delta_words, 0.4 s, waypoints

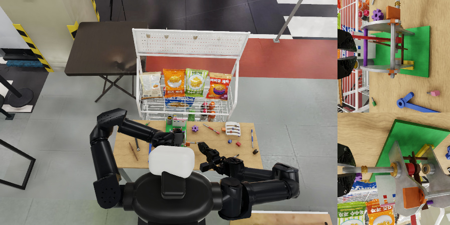R 216 1270 498, -47 43 77, 3 -87 50, 11. L 50 1132 512, 1 86 52, -100 -1 4, 12. Camera 1347, 1 86 50, 100 -1 0

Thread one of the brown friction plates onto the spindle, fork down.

R right 7 down 1 away 1 tipaway 0 close 11 L right 0 open 1
